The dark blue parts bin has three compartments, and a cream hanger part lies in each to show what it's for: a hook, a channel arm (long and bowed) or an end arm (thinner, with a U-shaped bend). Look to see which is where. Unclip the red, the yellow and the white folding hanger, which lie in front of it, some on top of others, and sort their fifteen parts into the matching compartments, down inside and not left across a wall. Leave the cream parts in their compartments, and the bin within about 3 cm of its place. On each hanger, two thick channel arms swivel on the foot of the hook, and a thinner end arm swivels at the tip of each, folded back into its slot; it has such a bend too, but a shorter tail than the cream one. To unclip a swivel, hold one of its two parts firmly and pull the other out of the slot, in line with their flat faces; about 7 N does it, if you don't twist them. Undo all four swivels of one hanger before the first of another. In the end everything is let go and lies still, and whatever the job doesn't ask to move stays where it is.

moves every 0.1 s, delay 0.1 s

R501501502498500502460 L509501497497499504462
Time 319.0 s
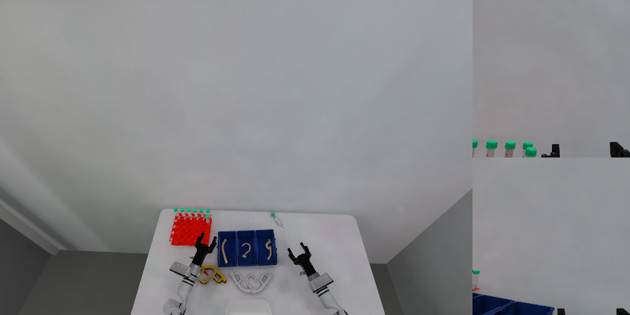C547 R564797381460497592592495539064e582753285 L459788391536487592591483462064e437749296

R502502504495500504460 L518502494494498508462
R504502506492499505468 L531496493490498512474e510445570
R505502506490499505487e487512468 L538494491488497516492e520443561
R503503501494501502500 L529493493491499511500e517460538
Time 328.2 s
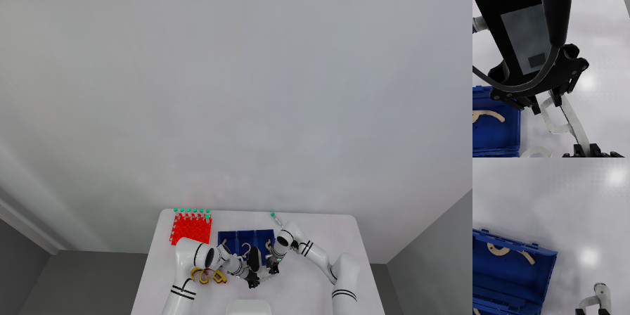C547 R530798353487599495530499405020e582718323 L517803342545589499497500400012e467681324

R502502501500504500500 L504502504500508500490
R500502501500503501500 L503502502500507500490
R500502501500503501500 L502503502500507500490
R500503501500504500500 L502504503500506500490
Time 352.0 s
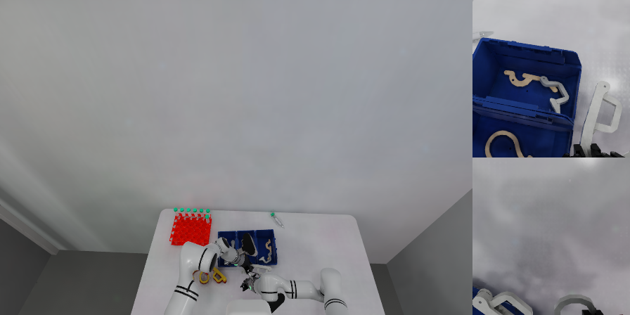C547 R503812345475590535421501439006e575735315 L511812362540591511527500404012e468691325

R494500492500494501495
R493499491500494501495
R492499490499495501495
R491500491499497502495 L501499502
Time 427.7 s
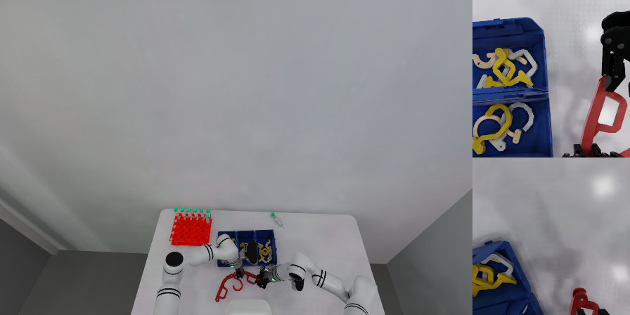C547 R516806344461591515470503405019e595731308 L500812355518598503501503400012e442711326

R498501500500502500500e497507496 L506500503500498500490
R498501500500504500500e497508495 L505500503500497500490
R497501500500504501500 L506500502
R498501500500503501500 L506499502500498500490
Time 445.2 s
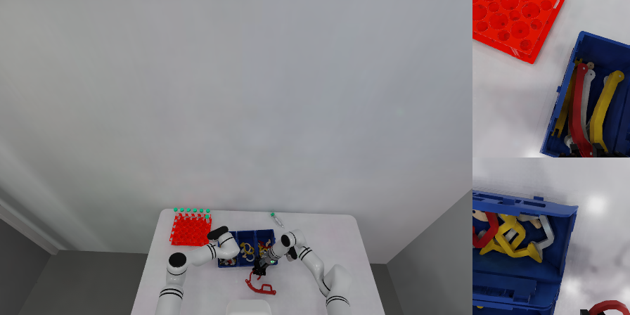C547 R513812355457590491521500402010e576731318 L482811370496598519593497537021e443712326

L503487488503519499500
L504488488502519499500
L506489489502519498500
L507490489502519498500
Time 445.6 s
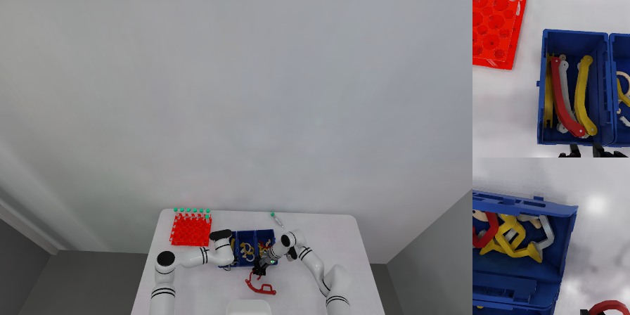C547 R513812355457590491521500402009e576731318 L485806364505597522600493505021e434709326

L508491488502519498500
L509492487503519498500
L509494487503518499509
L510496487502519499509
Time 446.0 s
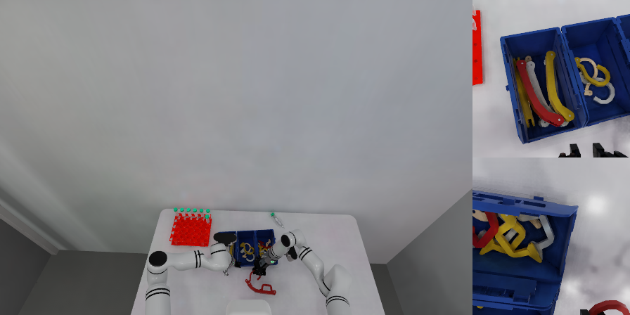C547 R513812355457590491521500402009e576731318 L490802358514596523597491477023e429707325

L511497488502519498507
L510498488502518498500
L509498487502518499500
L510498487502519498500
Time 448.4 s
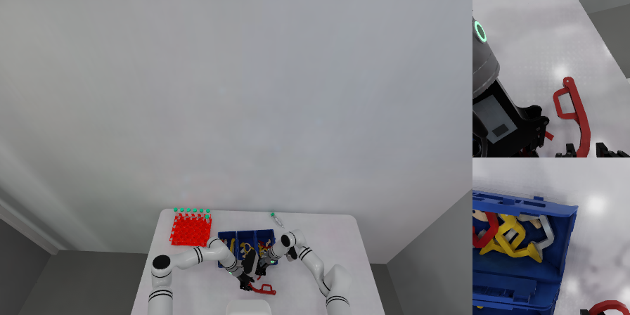C547 R513812355457590491521500402009e576731318 L510805338540590484463500407029e433714324

L502503497500513499500
L501502497500509499500
L500501497500505500500
hold
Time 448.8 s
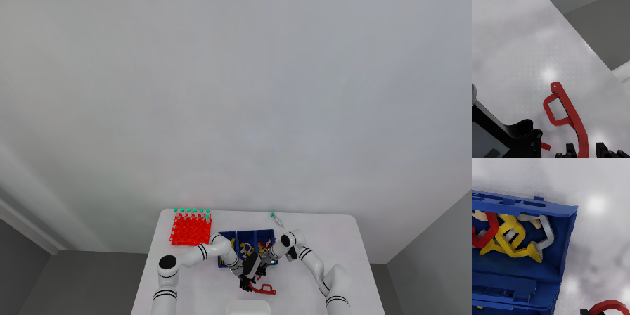C547 R513812355457590491521500402009e576731318 L510805337539590479450501413029e437715325

hold
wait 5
L502505499
L504510497
L506513496
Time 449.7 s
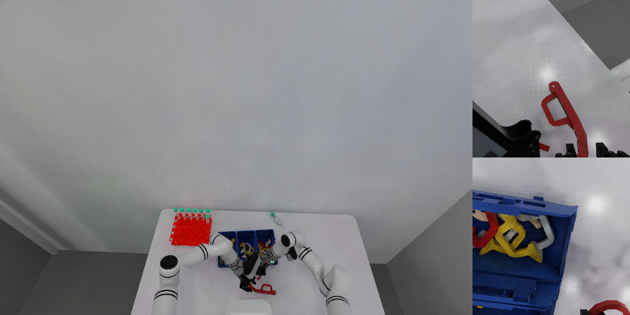C547 R513812355457590491521500402009e576731318 L511807336538590479450501413029e438716325

L506512496
L504508498
L503506499500499500494
L503507499500499500493
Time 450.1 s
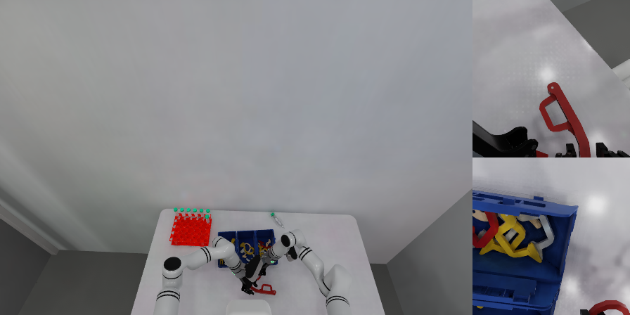C547 R513812355457590491521500402009e576731318 L513811335538590479450501413028e440718324

L502505499500500500472
L501502500500500500475
L500500501500500500487
L500500500500500500489
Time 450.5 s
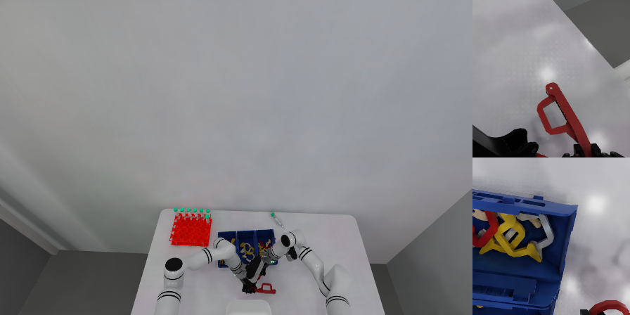C547 R513812355457590491521500402009e576731318 L513812335538590479450500413012e441719324

L500500500500500500489
L500500500500500500489
R501500501500503500491
R502500502500506500491
R502500503500507500491
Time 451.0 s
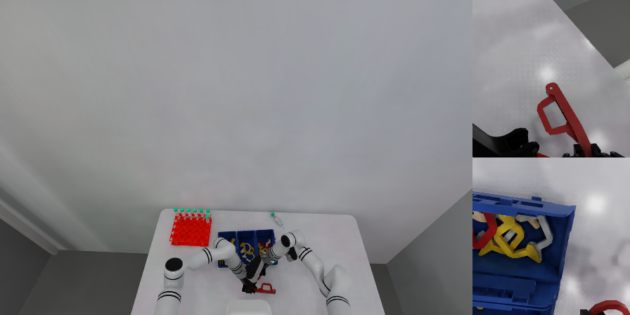C547 R513812355457590492518499402009e577731317 L513812335538590479450500413012e441719324

R501500505500507500491
R500500507501507500491
R499499508501507500491
R498499510502505501491 L502498499
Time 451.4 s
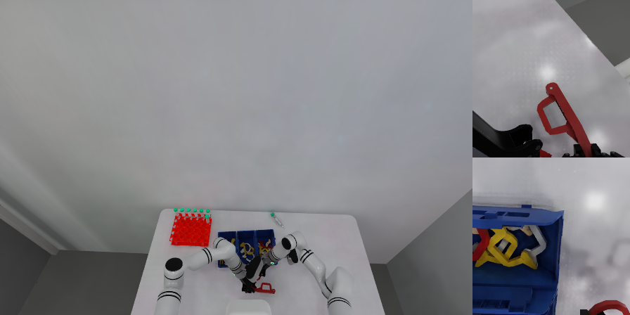C547 R513813355458590494509498400009e578732316 L512812336538590479450501413012e441719324

R497498511502504501491 L502498498
R497498510502503501491 L502498497
R498498506 L501499498
L498502502
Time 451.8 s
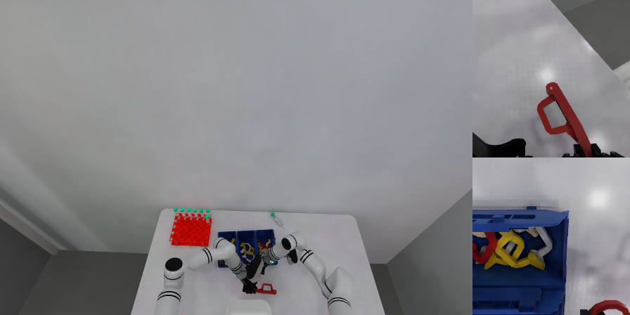C547 R513813358457590497506500400010e578732316 L514812335539590478450500413012e441719324

L498502502
L499501502
hold
hold
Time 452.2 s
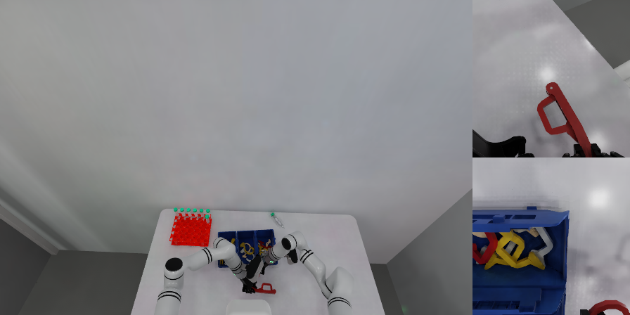C547 R513812358457590497506500400010e578732316 L513812335538590478450500413012e441719324

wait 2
R497495507503497498491
R495489514507494496491
R493485520510491494491
R494485523512491493491
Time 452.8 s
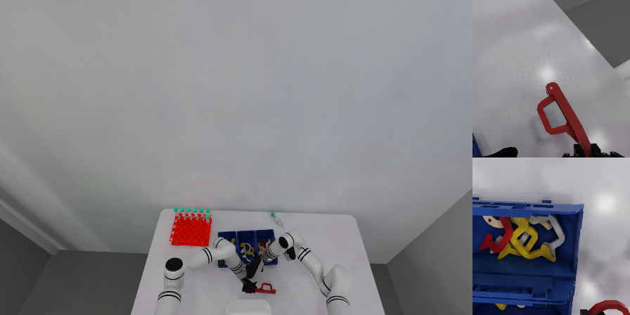C547 R511810362460592501511506401009e576730318 L513812335538590478450500413012e441719324

R494487525513490492491
R494489525512490492491
R492493525511490493491
R492497523510491493491
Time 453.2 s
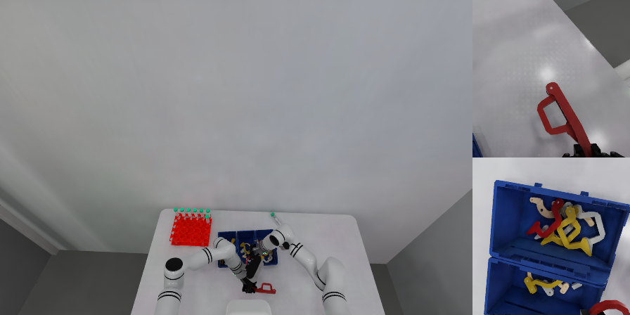C547 R508805373469594513528522406009e570725323 L513812335538590478450500413012e441719324

R493504519508492494491
R492508517507493495491
R495512513505496496491
R496513511503497498491
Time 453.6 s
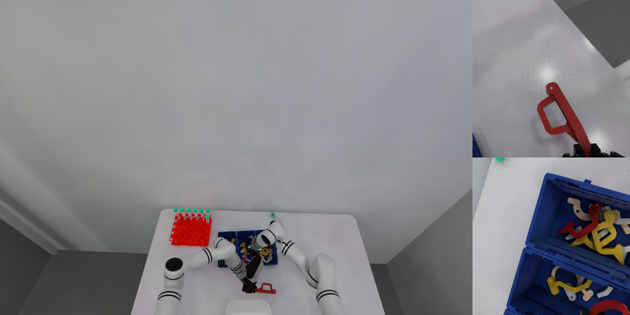C547 R506807379474595519537528411009e563723324 L513812335538590478450500413012e441719324

R500513508502498499491
R501511506
R501507503
R500506502
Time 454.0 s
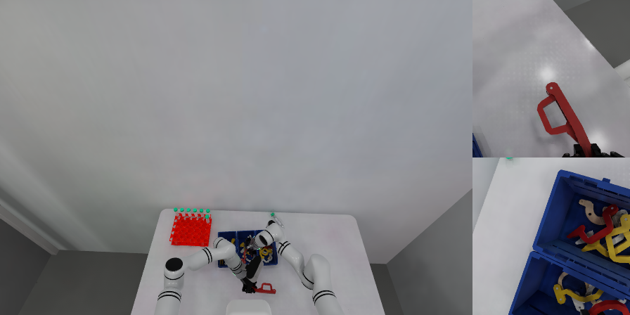C547 R506811383475595521540530413009e559723324 L513812335538590478450500413012e441719324

R499506502501500500491
R500506502
R501506501501501500491
R502506501
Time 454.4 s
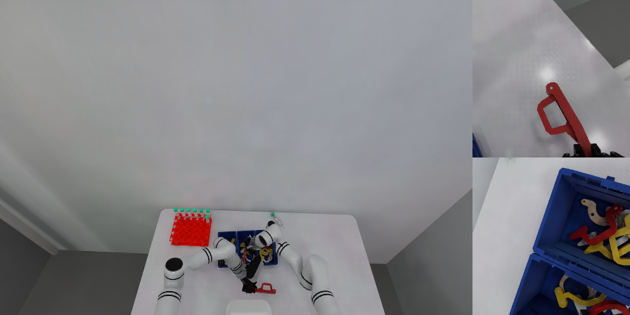C547 R505814384475594523539531413009e558724323 L513812335538590478450500413012e441719324

R501507500500501501514
R502507500500501501511
R501505500499501501509
R501502500
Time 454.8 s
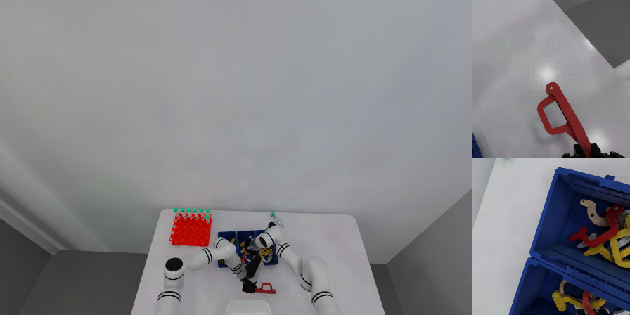C547 R506816384474594523537531413019e558725323 L513812335538590478450500413012e441719324

hold
hold
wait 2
R500490495 L499500501500499500490
R500481492498501500500 L498500502500497500490
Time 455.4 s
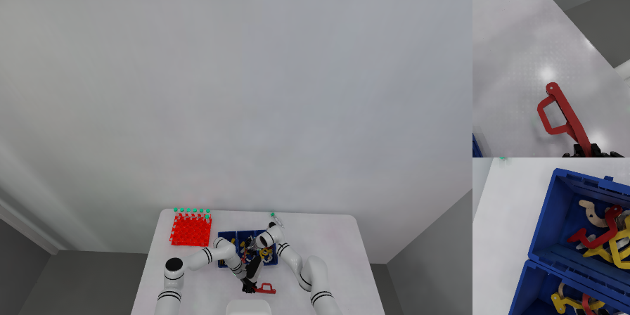C547 R505815384474594522537531412019e558724323 L513812335538590478450500413012e441719324

R508476491496501499500 L497501504500496500490
R513474489495501500500 L496501506501495500490
R515476488496501500500 L496501506500494500490
R521481488495502499500 L496501507500494500490
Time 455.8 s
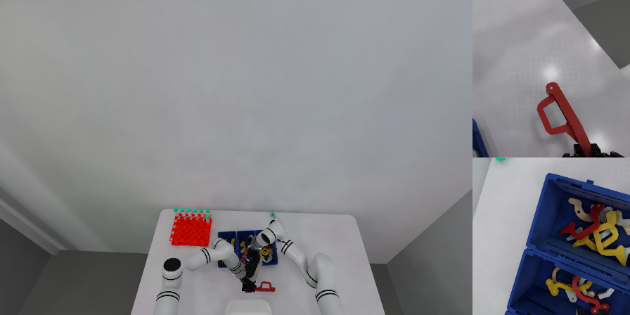C547 R508805378474595517536526410019e565722324 L512812337540590481456500410012e439719324

R523487487495502499500 L497501508500494500490
R524491488496503500500 L497500508501494500490
R524497486496503499500 L498500508500493500490
R523499485496502499500 L499500508500494500490
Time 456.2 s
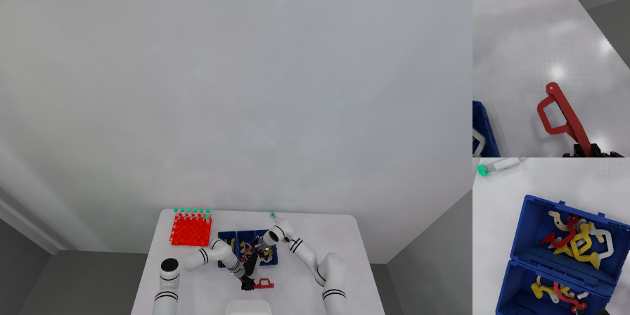C547 R516801373475596511533520408019e572721324 L512812339541590484464500407012e437719323

R518501484495502499500 L500500509500493500490
R517504485495503498500 L501500510501493500490
R514505486496502498500 L502500510501494500490
R513506486496502498500 L503499509500494499490
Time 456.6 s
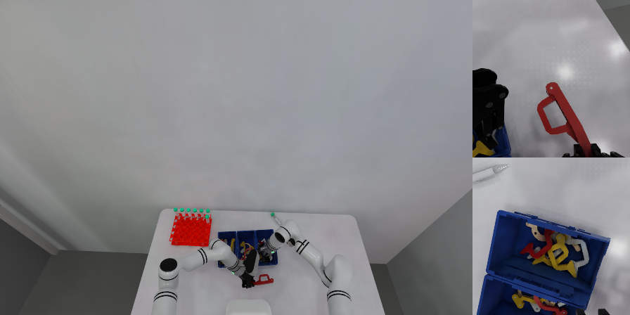C547 R521801367477597507532514406019e577722323 L512812342542590488472500404012e437719323

R509504491498502498500 L501499506500496500490
R507504492498501498500 L502500505500496500490
R507505492497501499500 L503500506500496500490
R507505493497501499500 L503500505500497500490
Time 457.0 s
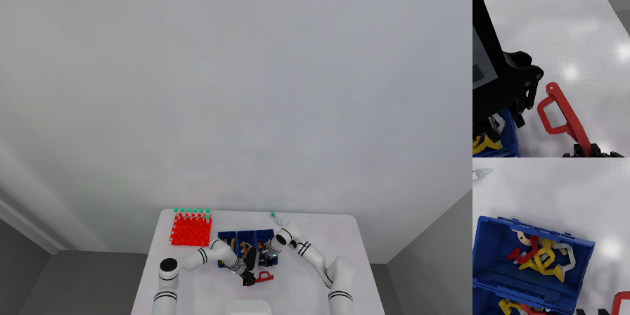C547 R524803363478598503530509405019e578723322 L513812345543590491478500402012e437718323

R506505494497501499500 L503500504500497500490
R505505494497501499500 L504499504501496500490
R504504495498501499500 L502500504501497500490
R503503496497501499500 L502499503500498499490
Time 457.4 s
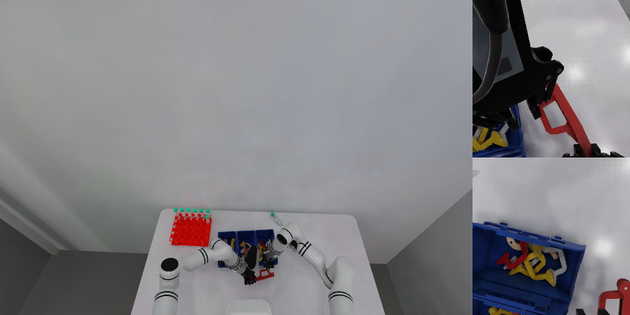C547 R525804361479598500529506405019e578723322 L514812346543590493482501402012e438718324

R503504495497501499500 L502500505500497500490
R503504495497501499500 L503500505500496500490
R503504495496501499500 L504500504500497500490
R502503497 L502500502
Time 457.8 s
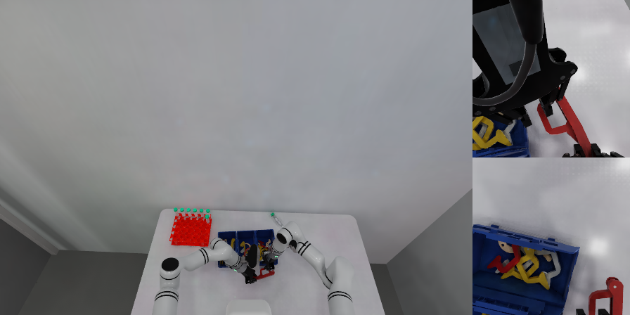C547 R526806359481598496527501404019e578723322 L515812348543590494486500401012e438718324

hold
hold
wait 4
R499505499
R498511499
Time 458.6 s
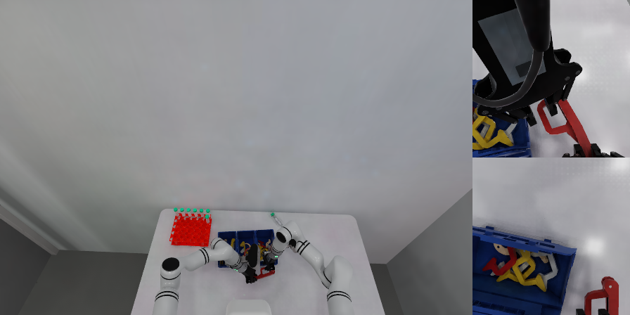C547 R526807359481598495527500404019e576723322 L515812348543590495487500401012e438718324

R498515499
R499516499
R499513499499500500493
R499509499499500500493
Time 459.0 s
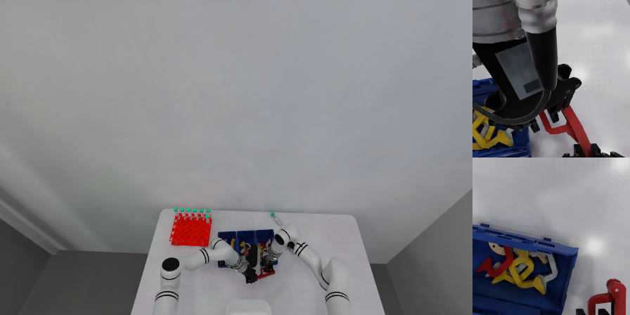C547 R525812358481598494528500404018e575725322 L515812348544590495487500401012e438718324

R499504500500500500482
R499502500501500500486
R500501501501500500494
R500501501500500500494
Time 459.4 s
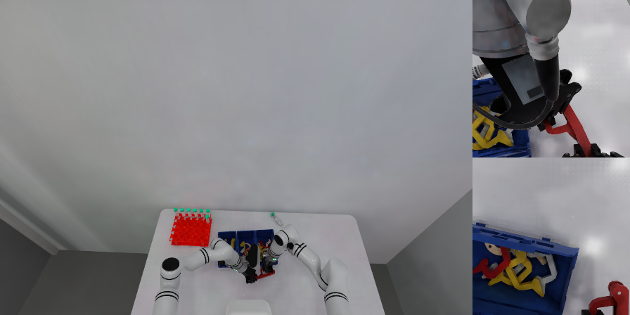C547 R525813358481598494528500404007e574726322 L515812348543590495487500401012e438718324

R501500501500500500494
R502500503500503500494
R503500505500506500494
R504500508500507500494
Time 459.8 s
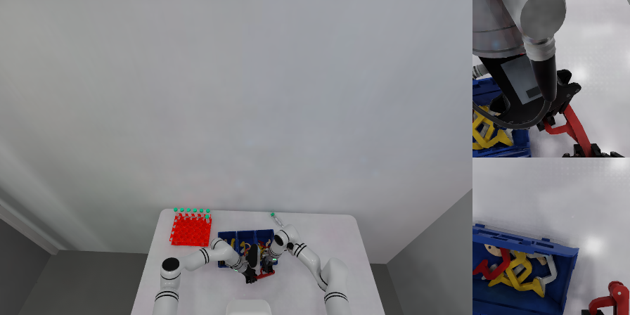C547 R525813358481598494525499403007e574726322 L515812348543590495487500401012e438718324

R505500511501508500494
R504500510501506500494
R504500511501505499494
R505500513502505499494 L500500498
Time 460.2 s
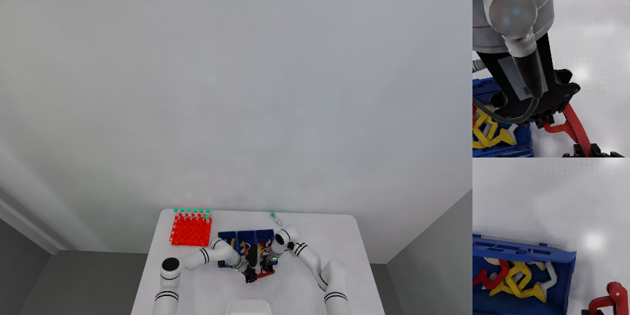C547 R526813360480598495517498401007e574725322 L515812349544590495487501401012e438718324

R503499512502503500494
R504499512502503500494 L500500498
R505499511501503500494
R503499507
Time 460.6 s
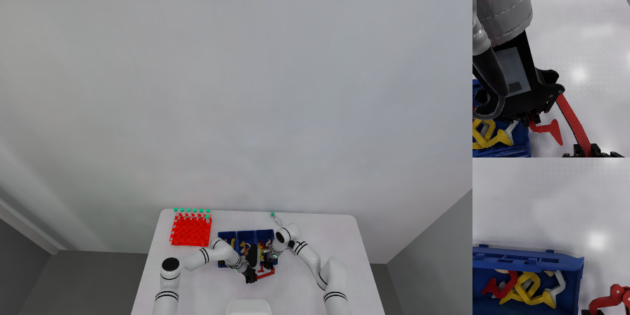C547 R527813364480598497513500401007e573725322 L515812348544590494487500401012e438718324

R501499503 L500501502
hold
hold
L499500502
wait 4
R500493508503496500494 L490498501500495500490
R499487516506491500494 L481495501500490500490
